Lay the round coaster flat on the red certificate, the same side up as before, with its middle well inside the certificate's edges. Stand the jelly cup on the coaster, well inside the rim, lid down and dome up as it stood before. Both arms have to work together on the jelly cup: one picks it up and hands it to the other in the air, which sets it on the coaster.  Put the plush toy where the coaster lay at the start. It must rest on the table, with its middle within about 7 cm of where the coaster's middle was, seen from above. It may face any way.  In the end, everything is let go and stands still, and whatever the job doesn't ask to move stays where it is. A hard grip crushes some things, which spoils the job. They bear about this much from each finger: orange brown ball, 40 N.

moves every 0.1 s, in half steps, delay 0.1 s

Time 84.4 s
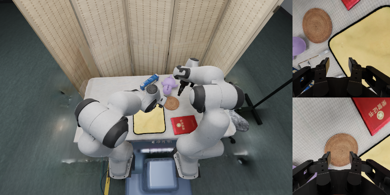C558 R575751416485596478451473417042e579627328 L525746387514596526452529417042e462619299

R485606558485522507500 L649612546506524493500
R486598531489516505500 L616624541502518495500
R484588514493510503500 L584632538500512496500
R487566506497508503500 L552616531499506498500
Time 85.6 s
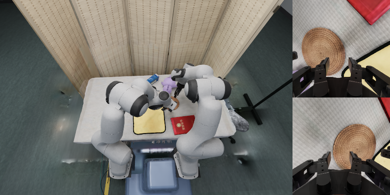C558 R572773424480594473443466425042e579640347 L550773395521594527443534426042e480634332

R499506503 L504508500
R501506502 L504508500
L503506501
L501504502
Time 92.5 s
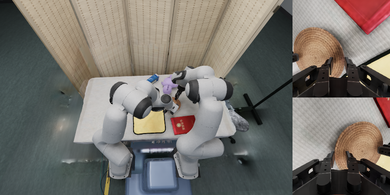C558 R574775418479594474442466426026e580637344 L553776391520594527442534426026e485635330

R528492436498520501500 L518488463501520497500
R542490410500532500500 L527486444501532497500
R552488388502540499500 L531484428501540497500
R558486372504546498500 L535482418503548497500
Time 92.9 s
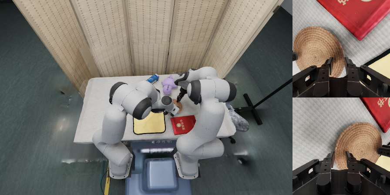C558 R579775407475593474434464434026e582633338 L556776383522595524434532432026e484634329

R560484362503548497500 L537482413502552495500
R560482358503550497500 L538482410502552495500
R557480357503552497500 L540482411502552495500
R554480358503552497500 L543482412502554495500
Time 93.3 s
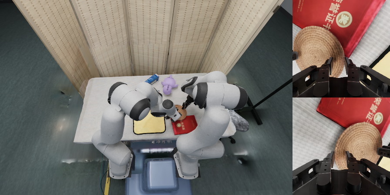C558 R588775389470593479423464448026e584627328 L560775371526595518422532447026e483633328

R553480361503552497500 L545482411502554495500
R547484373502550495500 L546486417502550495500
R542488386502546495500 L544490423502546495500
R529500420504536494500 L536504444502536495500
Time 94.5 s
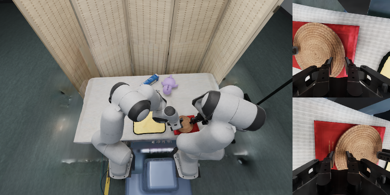C558 R599776356464593493409464482026e586620308 L566776353531595509408532479026e484633327

R510510522500498496500 L528516489497504493500
R510510522500498496500 L528516489497504493500
R509510520 L526514490496504495500
R506508517 L521512493
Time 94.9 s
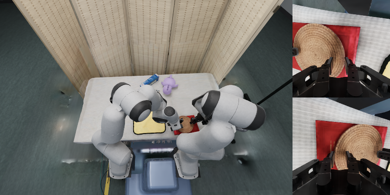C558 R600777357466594493408465481026e586620308 L567777353532594509408533480026e485634328

R501506513 L515504495
R497502508 L512498497
R496500506 L510494498
R496498506 L510494498
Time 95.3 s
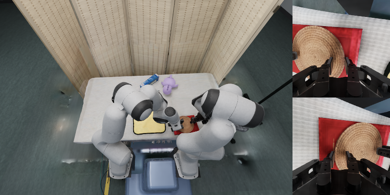C558 R601777358466594493408466481026e587621311 L568779352533594507408533480026e486636329

R495498504 L508494498
R495500503 L507494501
R495500503 L507494501
R495500503 L507494501
R495500503 L507494501
R494500501 L505494502
R494500501 L505494502
R494500501 L505494502
R494500501 L505494502
R494500501 L505494502
R494500501 L505494502
R494500501500498500509 L505494502501500497509
R494502501500498500509 L505496502501500497509
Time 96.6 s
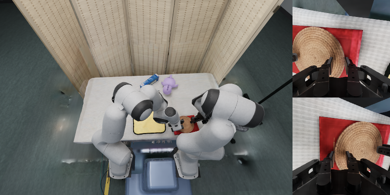C558 R601777358467594493408466481026e587621311 L569779351533594507408534480026e486636329

R496498502500500500515 L503492501499500498516
R505496502500500500507 L489498501501500502508
R510480502500500500506 L485484500501500502507
R522466505 L471476498
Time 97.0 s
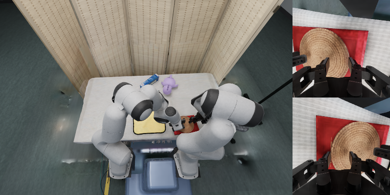C558 R599778358465593492409464479041e586621311 L572776352536593507409537481042e485636330

R535440508503502497540 L440452499496496506540
R538440511503504497540 L427452505497494508540
R546418514505506496540 L404438511498492510540
R544430510505506496528 L390446509501492513531
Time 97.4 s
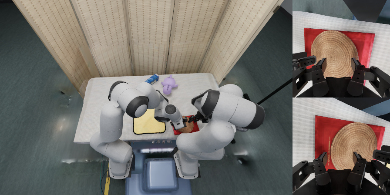C558 R599774359465593490410463478063e586620308 L574770352540591505411540478059e479634332

R526428514513494499515 L358466517496484515520
R522444510510494498500 L360492512497486517509
R505442515515482500500 L334510526490476516500
R489446518521472502500 L314522540484470514500
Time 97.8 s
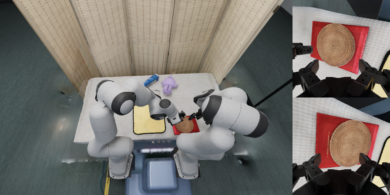C558 R599767361463593492411463474084e584618301 L566760358543590505414543471085e464630331

R473448523526462503500 L297528552477462513500
R460452527528460504500 L286532557474460510500
R452456529532460507500 L287536550468460506500
R446460527532460507500 L303538536463460502500
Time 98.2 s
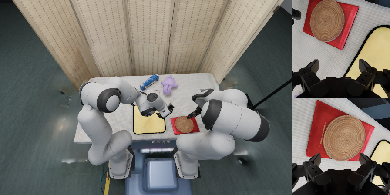C558 R593763364461592494419463455084e583618296 L543758372542590509422541452085e447628330

R448462526532458507500 L321536523460462494500
R448462526532458507500 L337532514458464491500
R449462528533460509500 L347530507457466489500
R449462528533460509500 L352528504457466489500
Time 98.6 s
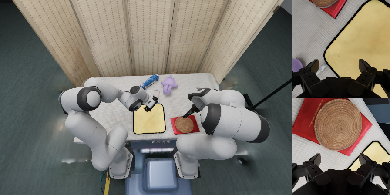C558 R581760368457590496436466430084e582618294 L513759389543590510440537428085e422633326

R449462528531460510500 L358524508457468489500
R450460530531460510500 L365522512459468488500
R451460532531460510500 L368520515459468488500
R451458536533460509500 L372520515460468485500
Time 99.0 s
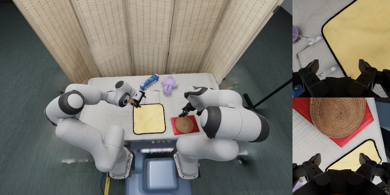C558 R572758371452588497453472416084e581618293 L492759399546588509458530414085e406639321

R452458540533460509500 L373524517460468485500
R450458541531460510500 L378524517459468484500
R451458542531458510500 L380524518459468484500
R453458542531460510500 L386522520460470481500
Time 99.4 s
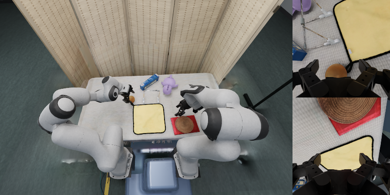C558 R561755374448585497475482405084e581618293 L469758411549587509481521404085e397644315

R458462542530462508500 L389522523462470480500
R467468539526468508500 L427540514465476481500
R475472536523472507500 L464560508470480483500
R489478534518480505500 L516568488475492485500
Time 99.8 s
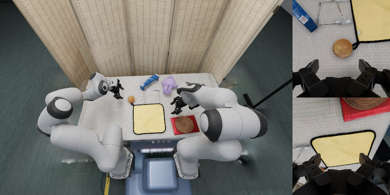C558 R551750377443582497498495400084e581618293 L445760422553584510504510401085e392650316

R501484530512488503500 L552566474479500488500
R512490525507494501500 L560546463482504491500
R517494523 L550530461485506491500
R520494524 L534520460489506494500
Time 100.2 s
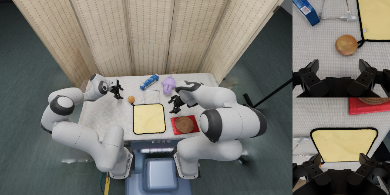C558 R548749378442581496504498400084e581618294 L448766424555583508506505400085e391654320

R522494523 L525516460489506494500
R522494523 L525516458489506494500
R522494523 L526516455489506494500
R522494519 L525516458489506496500
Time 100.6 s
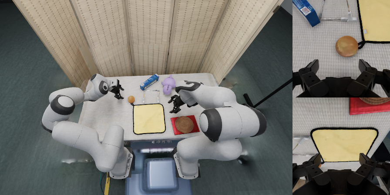C558 R548749379442581496505499400084e580618294 L449767424556583507507504400085e391654321

R520498515 L519512465492506497500
R517500508 L511506477497506499500
R512502501 L501502488
R507502497 L496498495
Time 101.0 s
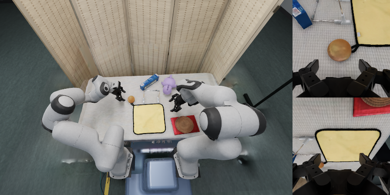C558 R550748382442581498503500400084e581618295 L452769419558581502504500400085e391654321

R502500495 L493498499
R500500496 L493496499
R500500496 L493496499
R500498496 L493496499
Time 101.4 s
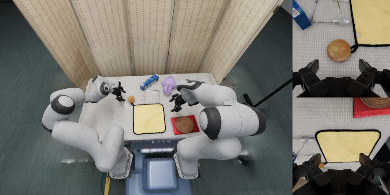C558 R551748382442582498503500400084e581618295 L452769419558581502503500400085e391654321

R498498496 L493498499
R498498496 L493498499
L495498498
hold
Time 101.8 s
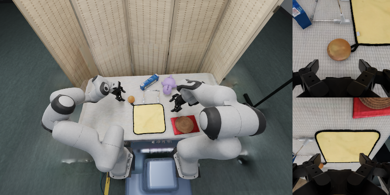C558 R551748381442582498504500400084e581618295 L451768419558582503504501400085e392654321

hold
hold
L504500498
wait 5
L512514501
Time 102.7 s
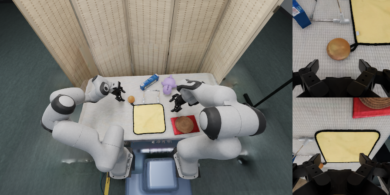C558 R551748381442582497504500400084e581618295 L451768419557582502503500400085e392653321

L523530503
L533544505
L537552509
L539550513
L536544516
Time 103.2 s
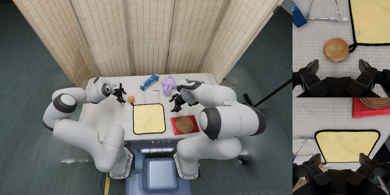C558 R551748381442582497504499400084e581618295 L455774417556583501503499400085e393654324

L532538516
L525528517
L524526518503496497500
L524526518502496495500
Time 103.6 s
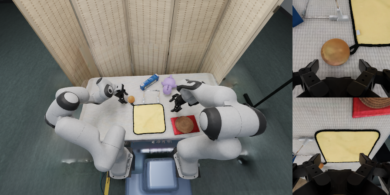C558 R551748381442582498504500400084e581618295 L457776417556583501502499400085e394655327

L525530517502496495500
L527532516502496495500
L528532518502496495500
L525526517502496495500
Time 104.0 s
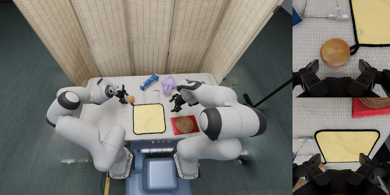C558 R551748381442582498504500400084e581618294 L458778417555583500502499400085e395655328

L522522519502496495500
L519518518502496495500
L517516518502496495500
L517516518503496497500
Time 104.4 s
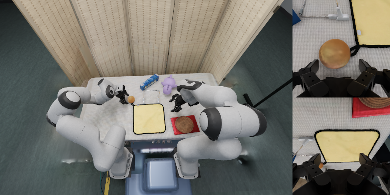C558 R551748381442582498504500400084e581618294 L459779417556583500502499400085e395656329

L517516518503496497500
L516516517502496495500
L510512513
L505508511
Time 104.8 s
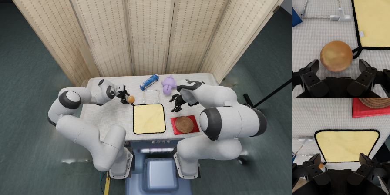C558 R551748381442582498504500400084e581618294 L461781418557582502504500400085e394658330

L497504508
L495500504
L494496501
L497496497
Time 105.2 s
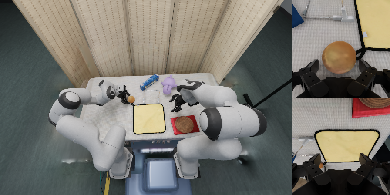C558 R551748381442582498504500400084e581618294 L461782420558581503504500400085e392661331

L496496495
L497496495
L497496495
L497496495
L497496495
L497496495
L497496495499500503460
L497496495499500503460
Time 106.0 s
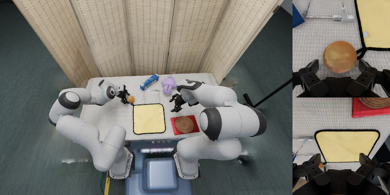C558 R551748381442582498504500400084e581618294 L461782420558581503504501400085e392661331

L497496495499500503460
L497496495499500503460
L499498494499500503460
L501500493498500501460
